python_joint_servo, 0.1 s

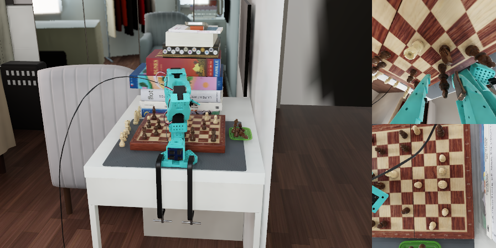R joints -12 -48 44 92 -141, 96 14 77, 6 2 -100, -66 -75 -5, 24. Camera -1045 -149 492, 93 11 -34, 12 -99 -1
arm.servo_j([-0.213, -0.839, 0.763, 1.609, -2.461])
arm.gripper.move(0.024)

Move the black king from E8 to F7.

arm.servo_j([-0.227, -0.843, 0.787, 1.599, -2.455])
arm.gripper.move(0.025)
